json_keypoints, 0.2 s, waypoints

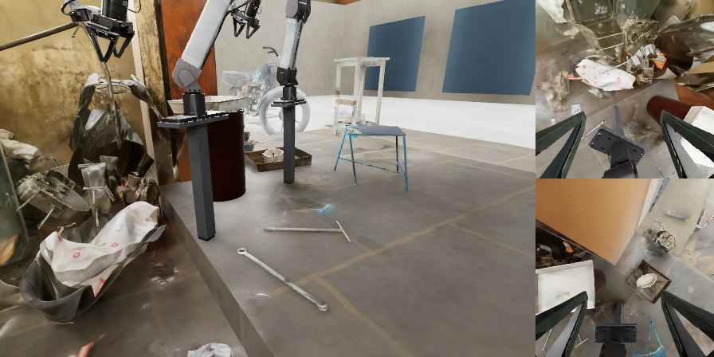R 273 -349 696, 48 0 -88, 2 -100 1, 98. L 161 434 562, 34 5 -94, 57 -80 16, 98. Camera -615 963 495, 47 -82 -32, -87 -50 -2
{"right": {"points": [215.0, -349.6, 801.5, 271.6, -290.1, 695.9, 273.8, -408.3, 696.7]}, "left": {"points": [119.6, 427.1, 674.5, 194.6, 386.1, 571.6, 127.0, 481.2, 552.4]}}

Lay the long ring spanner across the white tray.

{"left": {"points": [97.1, 440.3, 649.8, 168.8, 414.6, 546.8, 110.6, 480.1, 528.8]}}
